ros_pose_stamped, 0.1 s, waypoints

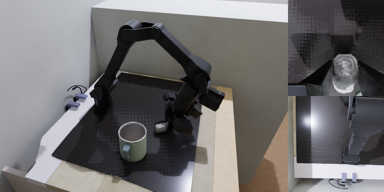R 294 -55 31, -34 -14 -93, 43 -90 -3, 26. Camera 374 -613 566, -24 78 -58, 95 30 0
pose: {position: {x: 0.2935, y: -0.0546, z: 0.0312}, orientation: {x: 0.957, y: 0.221, z: -0.187, w: 0.030}}
gripper: {position: 0.0262}

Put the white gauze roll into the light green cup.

pose: {position: {x: 0.2940, y: -0.0544, z: 0.0501}, orientation: {x: 0.956, y: 0.220, z: -0.189, w: 0.030}}
gripper: {position: 0.0276}
